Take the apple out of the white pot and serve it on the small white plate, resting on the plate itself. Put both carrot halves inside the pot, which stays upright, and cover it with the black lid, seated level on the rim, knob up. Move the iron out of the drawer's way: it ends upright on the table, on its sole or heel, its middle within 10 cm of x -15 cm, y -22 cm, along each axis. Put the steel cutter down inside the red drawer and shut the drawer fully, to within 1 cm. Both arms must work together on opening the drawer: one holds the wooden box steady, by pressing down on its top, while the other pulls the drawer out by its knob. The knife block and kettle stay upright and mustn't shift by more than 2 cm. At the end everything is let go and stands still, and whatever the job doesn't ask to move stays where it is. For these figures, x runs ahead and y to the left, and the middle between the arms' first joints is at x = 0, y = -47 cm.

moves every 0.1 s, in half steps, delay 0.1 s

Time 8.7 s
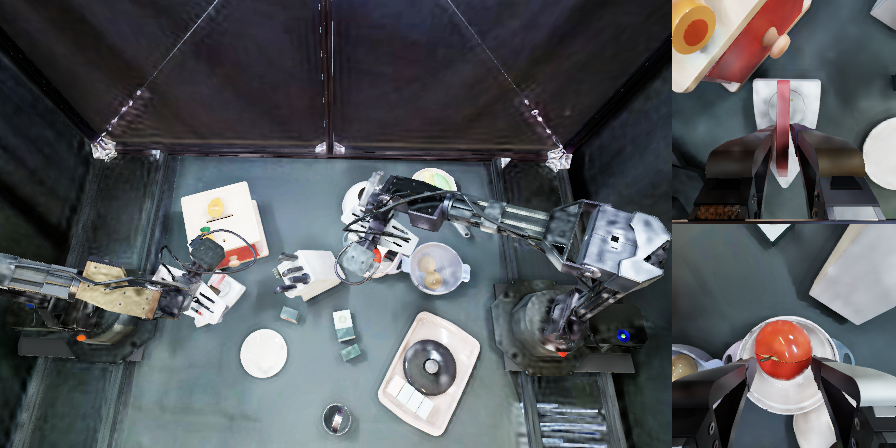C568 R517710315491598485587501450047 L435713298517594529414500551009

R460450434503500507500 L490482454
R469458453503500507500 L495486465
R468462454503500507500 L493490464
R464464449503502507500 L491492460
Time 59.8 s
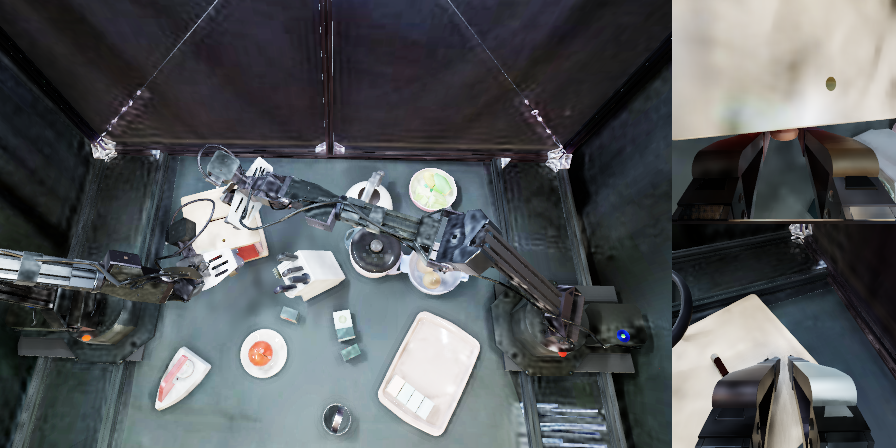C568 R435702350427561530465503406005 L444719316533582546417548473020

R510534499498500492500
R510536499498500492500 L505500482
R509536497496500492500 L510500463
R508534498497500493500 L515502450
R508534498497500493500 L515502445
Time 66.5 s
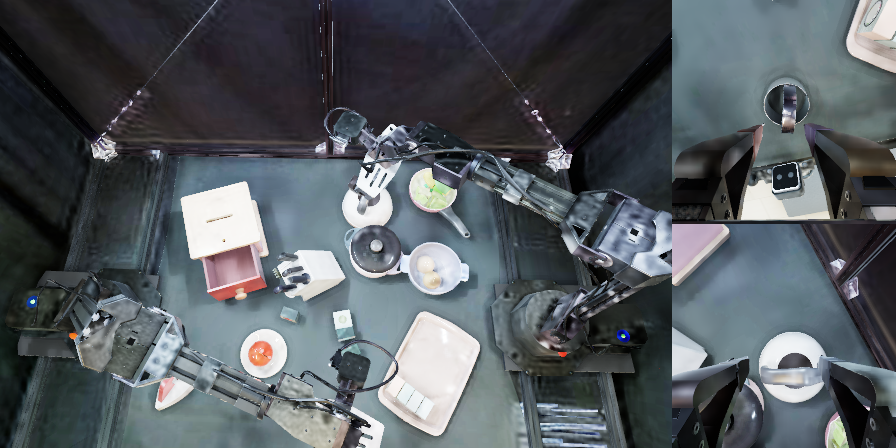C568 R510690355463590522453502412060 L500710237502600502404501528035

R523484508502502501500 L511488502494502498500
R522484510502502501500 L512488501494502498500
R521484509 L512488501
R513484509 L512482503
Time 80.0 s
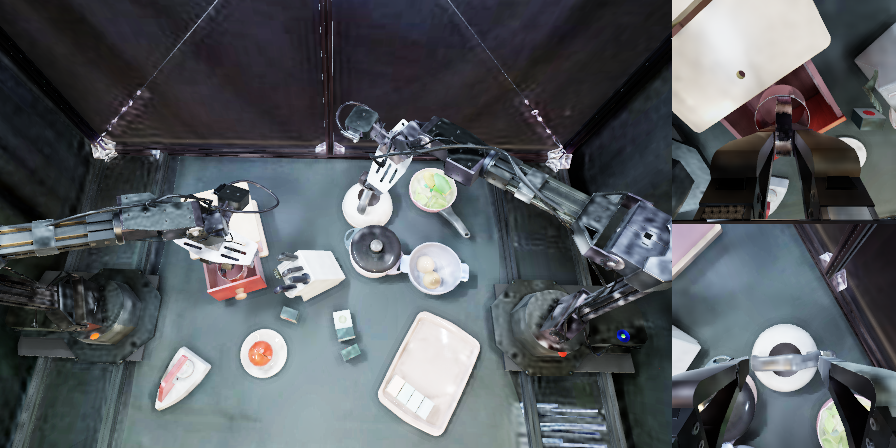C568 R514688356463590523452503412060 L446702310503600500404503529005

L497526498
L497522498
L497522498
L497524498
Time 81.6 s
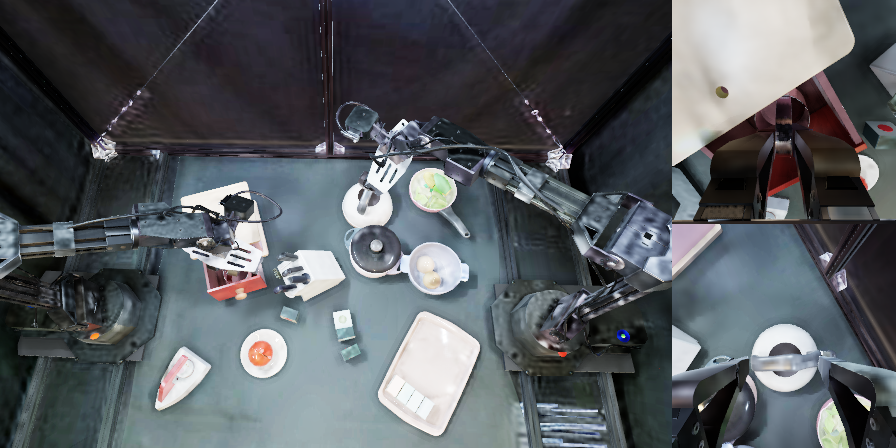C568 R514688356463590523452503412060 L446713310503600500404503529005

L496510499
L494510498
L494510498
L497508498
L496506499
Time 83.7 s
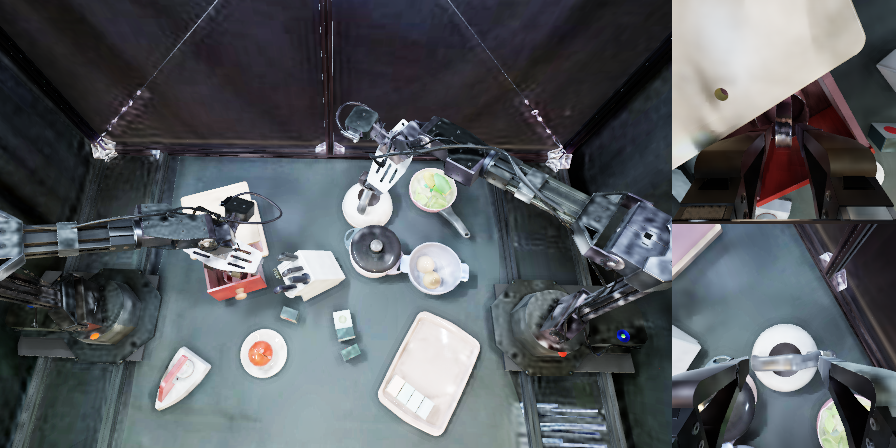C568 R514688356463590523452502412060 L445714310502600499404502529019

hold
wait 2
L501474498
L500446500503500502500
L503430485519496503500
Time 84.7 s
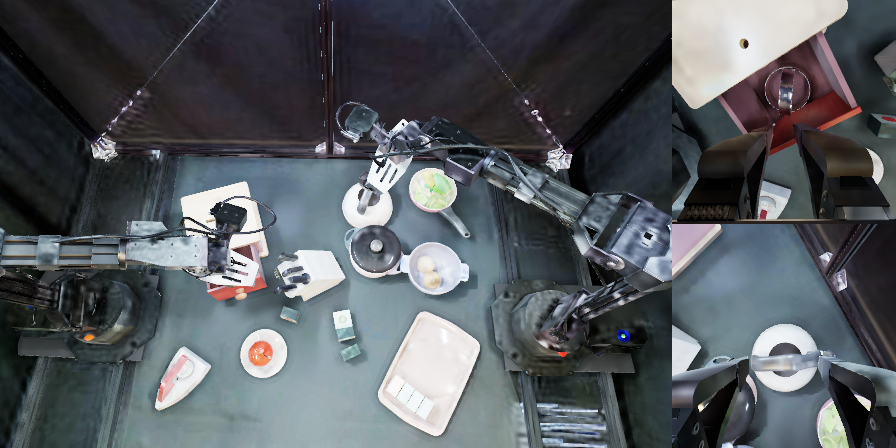C568 R514688356463590523452502412060 L444704303495599516403491523013

L497528440524500504500
L493552452520498506500
L496558463517498507500
L492554494509502504500
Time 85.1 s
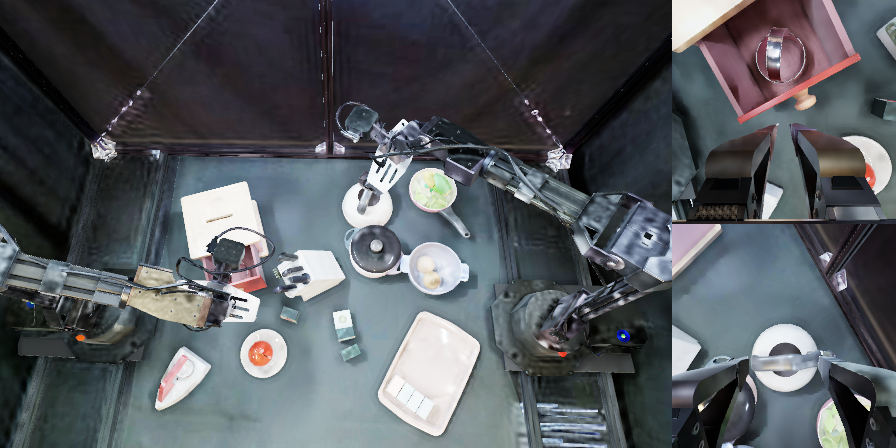C568 R514688356463590523452502412060 L444709292492595529403486518010

L488550521
L487532542
L486516546
L483504554
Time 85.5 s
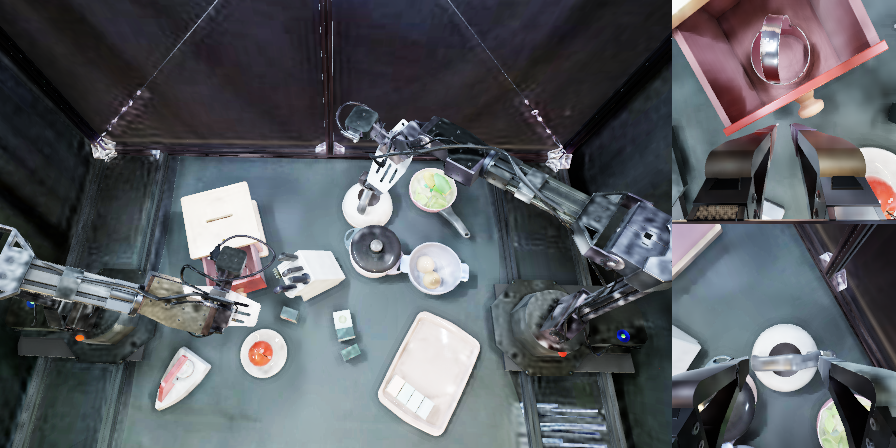C568 R514688356463590523452502412060 L442716295492595531403485520010

L482500560
L482498563
L484496557
L485496548
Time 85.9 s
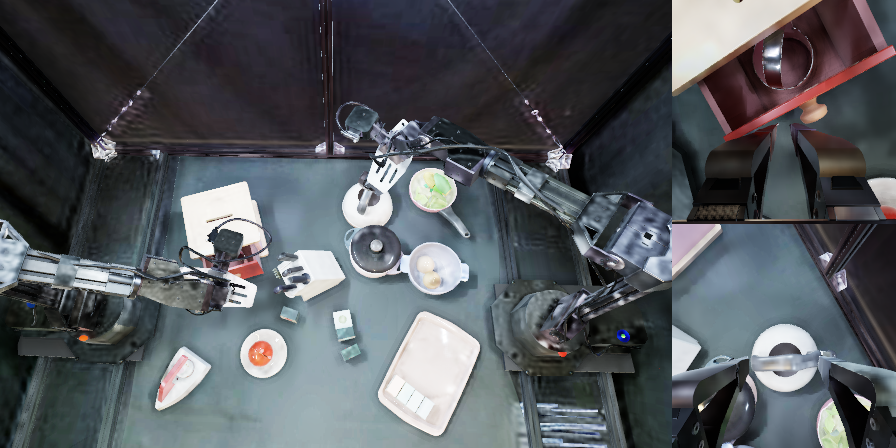C568 R514688356463590523452503412060 L439717304491595531403485520009

L489498534
L490498529
L491498525
L491496525
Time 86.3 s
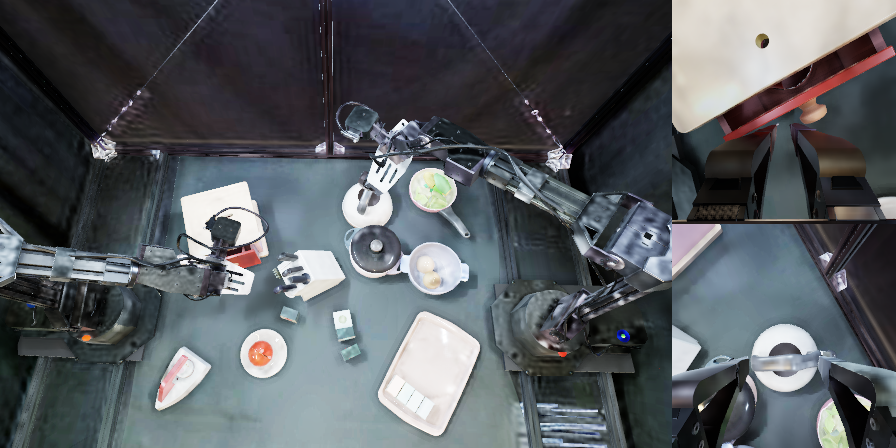C568 R514688356463590523452503412060 L438717309491595532403485519009

L492496523
L493496522
L493498522
L493498522
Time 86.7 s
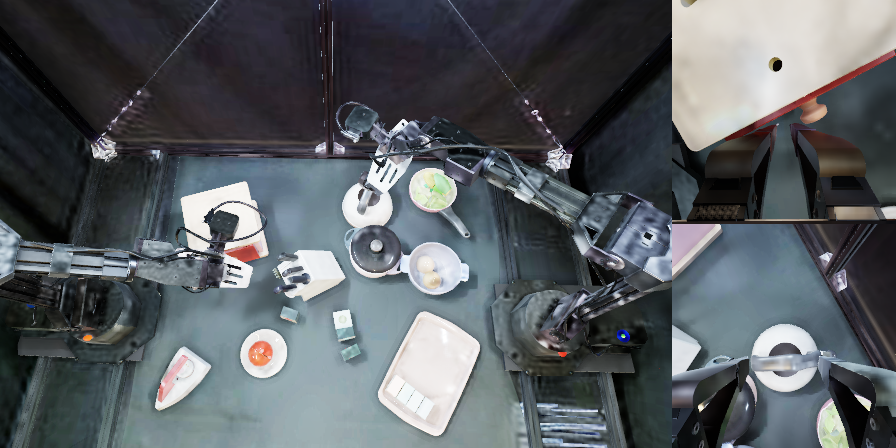C568 R514688356463590523452503412060 L437717312491595531403485519009

L494498516
L494498516
L494498513
L494498513
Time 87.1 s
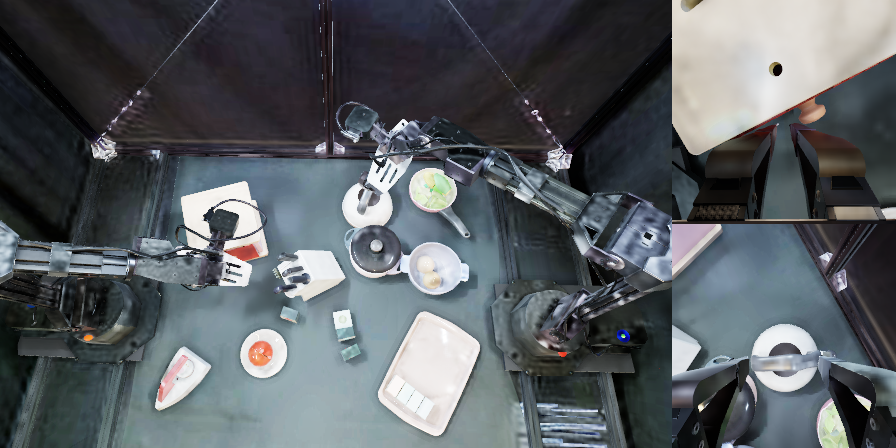C568 R514688356463590523452503412060 L437717313492595531403485520009

L494498513
L494498513
L495498511
L496498509
L496498509
L501478498
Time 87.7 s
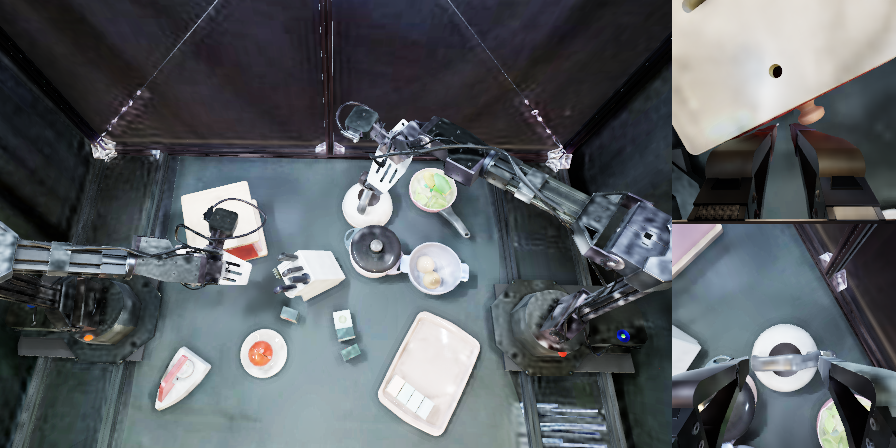C568 R514688356463590523452503412060 L437717313492595531403485520009

L504458486
L513428466500498500523
L525406449499500497523
L525412445499504497540
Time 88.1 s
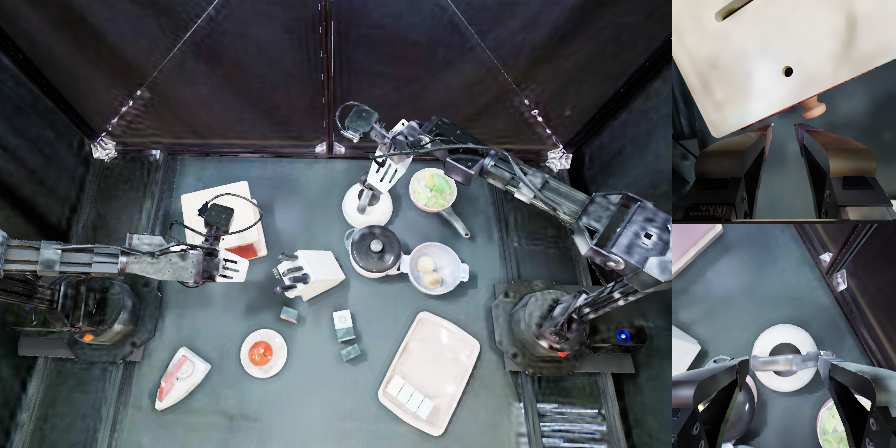C568 R514688356463590523452503412060 L436709312489594532403483517024

L522424450499504497530
L516454465498502496518
L513476477
L510488485
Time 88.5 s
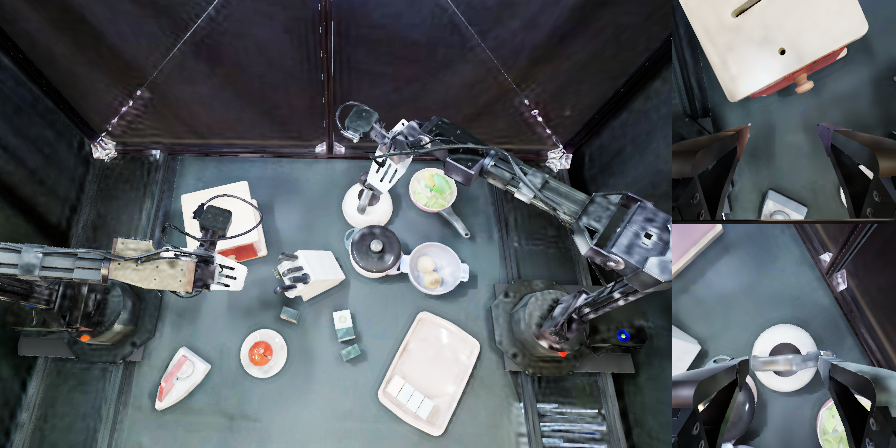C568 R514688356463590523452503412060 L438699307489594532403483518060

L511492488
L511492488
L508496488
L506496492
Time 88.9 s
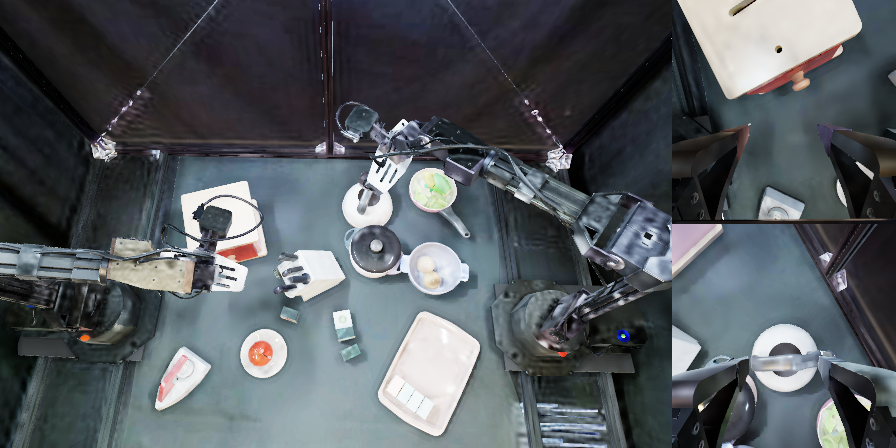C568 R514688356463590523452503412060 L438698306490594532403484518060

L502498497
hold
hold
hold
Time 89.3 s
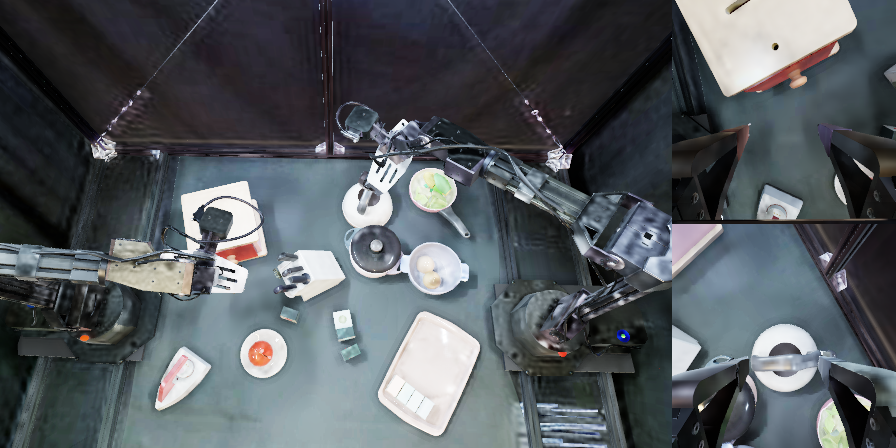C568 R514688356463590523452503412060 L439698305491594532403485519060

hold
hold
hold
hold
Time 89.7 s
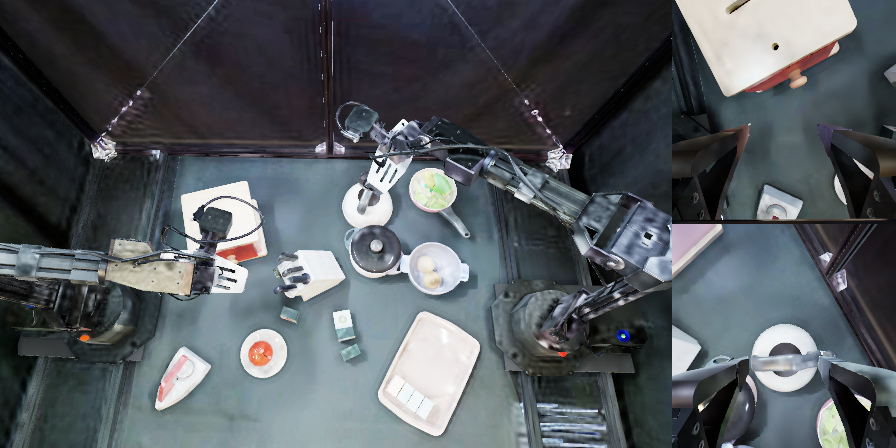C568 R514688356463590523452503412060 L439698305491594532403485519060

hold
hold
hold
hold
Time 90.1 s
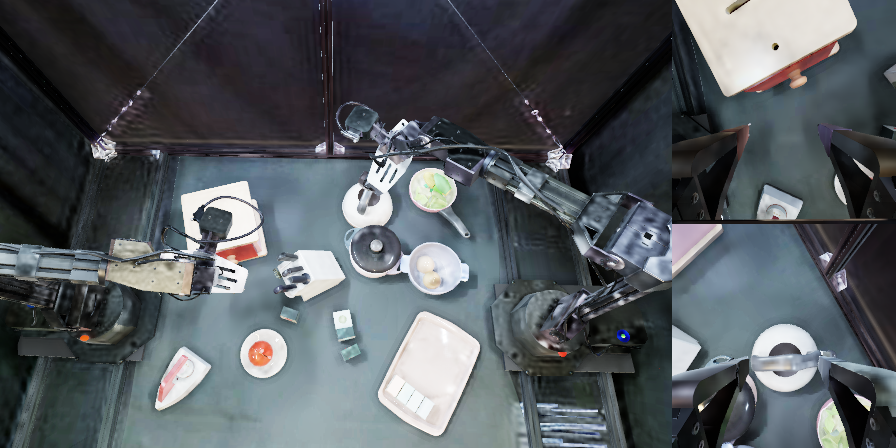C568 R514688356463590523452503412060 L439698305491594532403485519060

hold
hold
hold
hold
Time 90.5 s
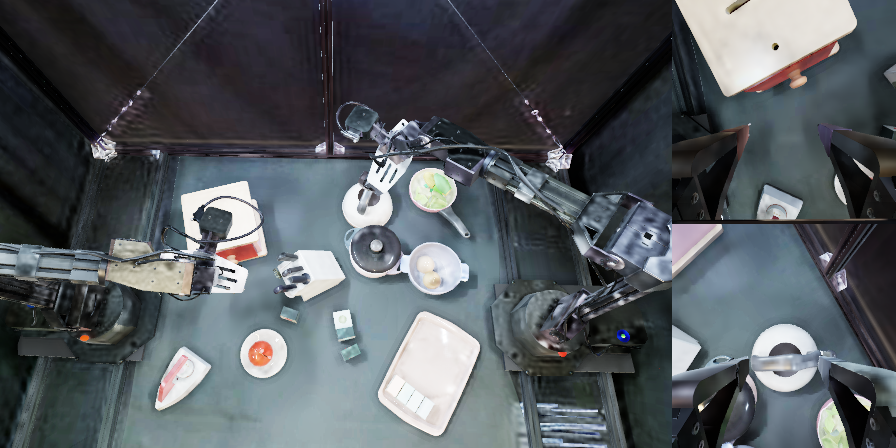C568 R514688356463590523452503412060 L439698305491594532403485519060

done
